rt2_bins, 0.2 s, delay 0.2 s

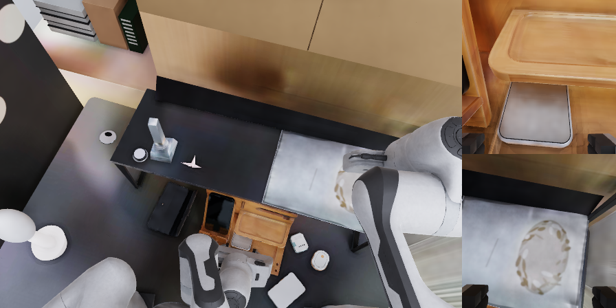R 330 -313 433, 23 -1 -97, -2 -100 0, 78. L 209 -22 33, 59 -7 -80, -13 -99 0, 77. Camera 8 6 1133, 43 2 -90, 8 -100 1

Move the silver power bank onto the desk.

0 128 128 128 128 128 128 0 128 128 128 128 128 128 0
